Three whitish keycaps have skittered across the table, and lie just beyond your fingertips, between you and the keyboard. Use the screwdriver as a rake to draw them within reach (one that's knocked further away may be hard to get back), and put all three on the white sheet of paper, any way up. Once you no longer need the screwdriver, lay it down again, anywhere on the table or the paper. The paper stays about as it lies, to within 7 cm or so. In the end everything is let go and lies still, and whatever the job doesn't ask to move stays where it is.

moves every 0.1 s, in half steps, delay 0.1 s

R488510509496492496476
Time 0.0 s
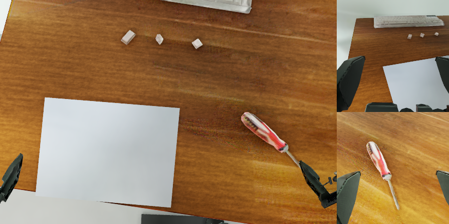C577 R566682275465558574592506539082e558669209 L427663276534526590594495466082e443673211

R477520519492486492476
R450546540481468481487
R429566557475454473500e535478556
R417582564468444467500e534472580
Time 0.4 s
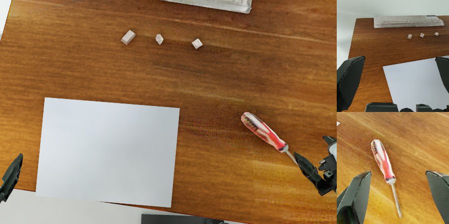C577 R561686280461565565587502550059e560668213 L427663276534526590594495466082e443673211

R409588560465442470500
R426574542471456479500
R457558524479470481500
R484532509489486488500
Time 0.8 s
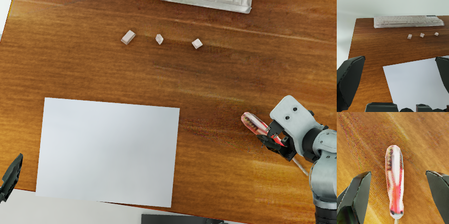C577 R547698290456580539567501574059e563664228 L427663276534526590594495466082e443673211

R494512506496494494500
hold
R500496506
R500494508
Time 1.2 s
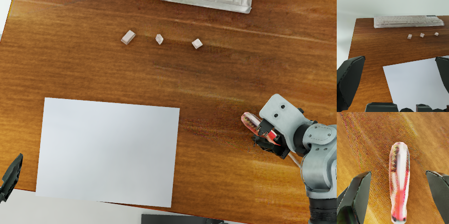C577 R545702290457584534564502577059e562663231 L427663276534526590594495466082e443673211

R500492508
R500494506
R500496504
R500496502
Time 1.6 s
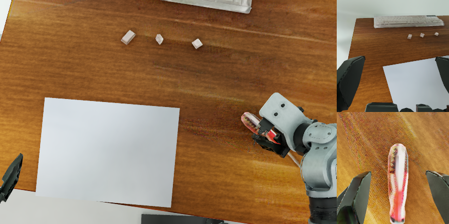C577 R545701291457584534563501577059e562663231 L427663276534526590594495466082e443673211

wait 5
R502512500
R502522500
R504544500502502500500
R502558498
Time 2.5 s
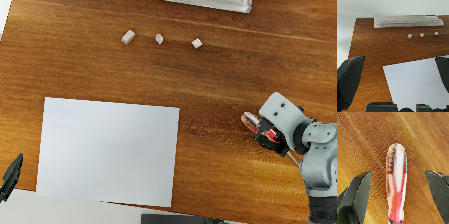C577 R545703291457583535564500577059e561664231 L427663276534526590594495466082e443673211

R502554498
R500540500
R500524498500500500460
R496510498500500502460
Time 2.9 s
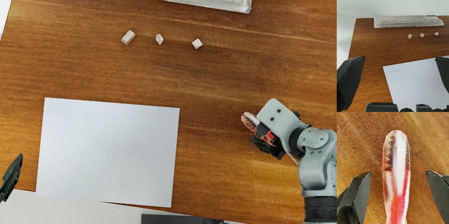C577 R546711291459584536565499576052e560665230 L427663276534526590594495466082e443673211

R494504498500500502460
R496504498498500502475
R496504496498500502480
R496504496498500502480
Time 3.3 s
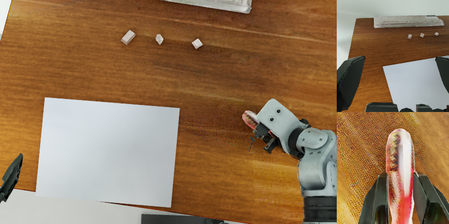C577 R546712291459583537565499576021e559665230 L427663276534526590594495466082e443673211

R496504496498500502480
R496504496
R496504496
R496504496
R498504498
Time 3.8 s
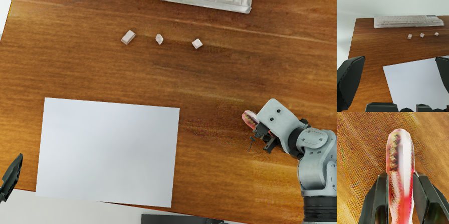C577 R546712292458583537565499576021e559665230 L427663276534526590594495466082e443673211

R498502498
R498502498
R498502496
R498502496
R500486500
R502472502502500500490
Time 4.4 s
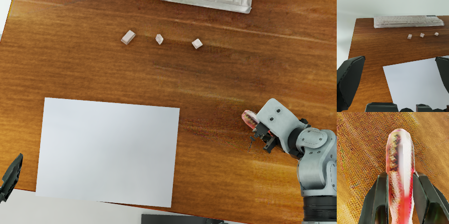C577 R546712291458583536565499576021e559665230 L427663276534526590594495466082e443673211

R475452489504486500490
R451432482506474498490
R412446464506456498490
R389468449506446496490
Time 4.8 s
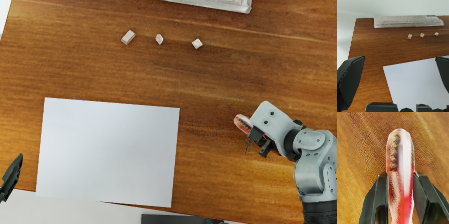C577 R539705288453583531557501582021e560665229 L427663276534526590594495466082e443673211

R391496447506446496490
R402510455506450498490
R441528475506468498490e494502504
R474536493506484498490e498500502
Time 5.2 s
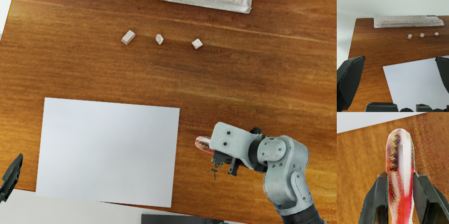C577 R521705278446583516530501595021e558667228 L427663276534526590594495466082e443673211

R494530502504494498490
R496518506
R498506508
R498500508
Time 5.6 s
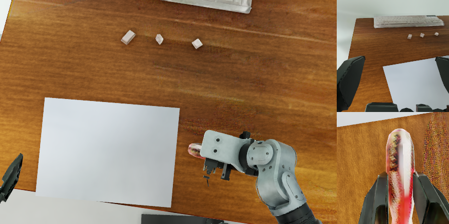C577 R520711277447584514525500597021e558667228 L427663276534526590594495466082e443673211

R500496508504500502538
R500492508504500502538
R500492508504500502530
R502494508504500500510
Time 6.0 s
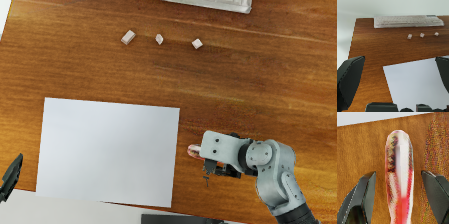C577 R519711277447583514525500597053e557667228 L427663276534526590594495466082e443673211

R502494508
R500496506
R500496504
hold
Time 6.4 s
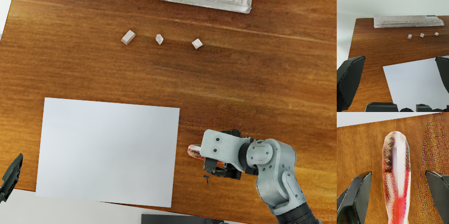C577 R519711278446583515525499597058e557667228 L427663276534526590594495466082e443673211

hold
hold
hold
R502486500 L516506501498508502476
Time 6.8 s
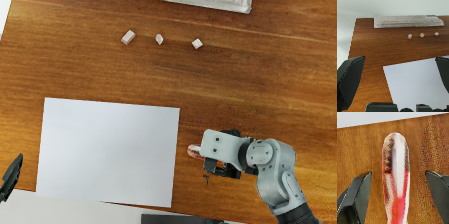C577 R519710278446583515525498597058e558667228 L427663276534526590594495466082e443674211

R502472500 L532514502498514504476
R508434500500506502500 L574530502495534512487
R516406499500510504500 L606542505493548516500e504498468
R554410495507532512500 L630550506493558520500e497492470
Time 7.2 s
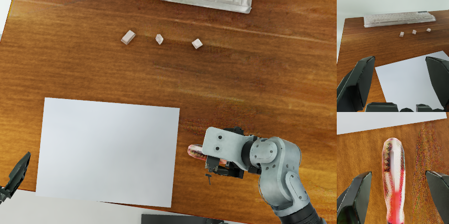C577 R520703278446583516526498596058e559666227 L435666277544530585589498455059e444674210

R588430492509550520500 L641550507493564520500
R610448491511562525500e532494410 L645550509495566520500
R616448498517566525500e520494415 L641554507493564522500
R620452498517566525500 L640558505491562520500
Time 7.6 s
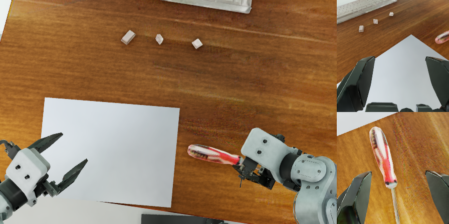C577 R536692276446576536554498584058e564665218 L460676278568541561566504425059e443673209

R622452498519568525500 L638560503489562521500
R622456498517564523500 L638562501489564523500e494496582
R620460494517564521500 L636564500489564523500e509494596
R594472494511548518500 L636568498487562523500
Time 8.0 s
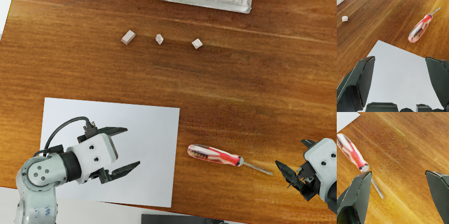C577 R558684276458562566585502553058e563665207 L489686280580554525526507404059e444672224

R568484491505536514500 L634568498487562523500
R536494492500518508500 L628568496487560525500
R516502493498508504500 L620566496489558525500
R506506494 L588554496491544518500
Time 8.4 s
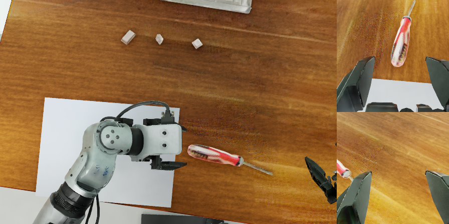C577 R566681275465558574592504540058e562666205 L511695281578563496493503400059e451671239

R502506494 L558540499495532514500
R502506494 L524520501498516508500
R502506494 L512504503502508504500
R502506496 L506494504
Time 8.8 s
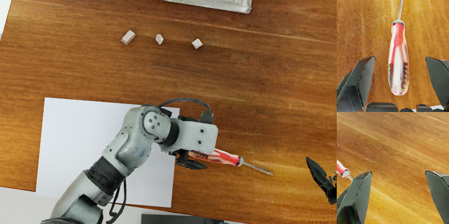C577 R567681275466558574592505539058e562666205 L521702279570568480476497403058e461667248

R500504498 L506490508
L506488508
L506488508
L504492506
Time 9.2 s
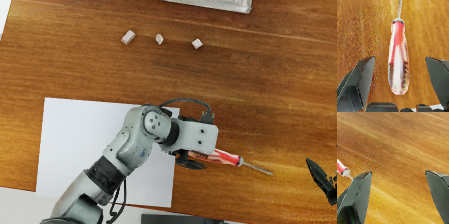C577 R567682275465559573592506539058e562666205 L520702279570569480475497403058e461667248

L502494504
L502494502
L502496502
hold
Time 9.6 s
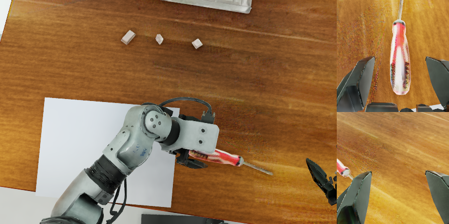C577 R567682275465559573592506539058e562666205 L521702280570569481475498403058e461667248

hold
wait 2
L500510500498498500500
L500520498
L500542498500494500500
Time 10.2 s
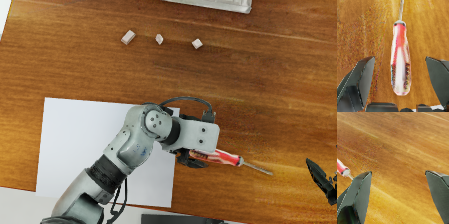C577 R567682275465559573592506539058e562666205 L521702280570569481475498403058e461667248

L500558494500492500500
L500554494500494500500
L500542494500496500500
L500526494500498500460
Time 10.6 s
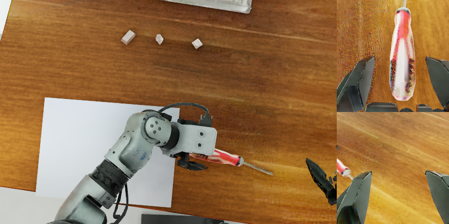C577 R567682275465559573592506539058e562666205 L521709280571569484479498402058e462669246

L500516494498500500460
L500508494498502500460
L500506494498502500474
L500506494500500502475
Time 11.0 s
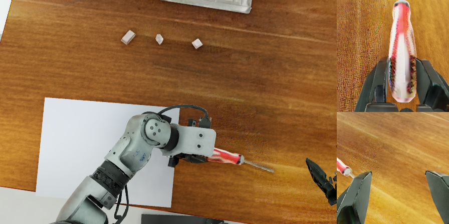C577 R567682275465559573592506539058e562666205 L521711280571568484480498402025e463669246

L500506494498500502475
L500506496
L498504496
L498504496
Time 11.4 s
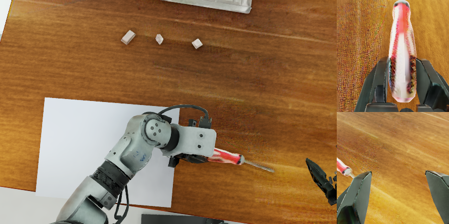C577 R567682275465559573592506539058e562666205 L521711280571568484480498402025e463669246

L498504496
L498504496
L498504496
L498504496
L500504498
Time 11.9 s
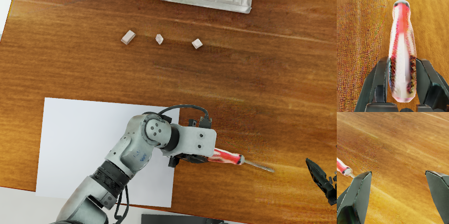C577 R567682275465559573592506539058e562666205 L521711280571568484480498402025e463669246

L500504498
L496490502
L496476506
L489444523502494500490
L486416541508490498490
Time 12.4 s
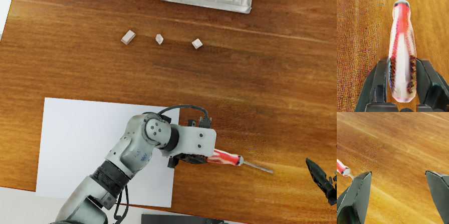C577 R567682275465559573592506539058e562666205 L520711279570570483481496402025e462669246

L471422573518470501490
L458446594522452505490
L445466611528442509490
L441472615531438511490
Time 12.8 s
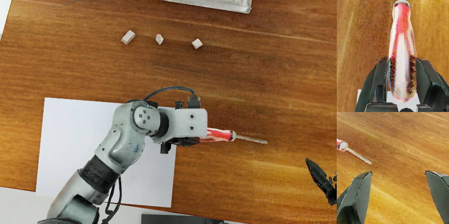C577 R567682275465559573592506539058e562666205 L512701293568573506504505400025e459667248

L439474617533438510490
L439474617533438512490
L437474617533438512490
L433476617531436513490
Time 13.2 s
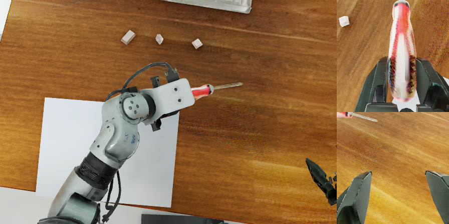C577 R567682275465559573592506539058e562666205 L503700309555575537534520408025e460666249

L437492605529442513490
L440508595525448511490
L461516562518468507490
L482514535512486503490
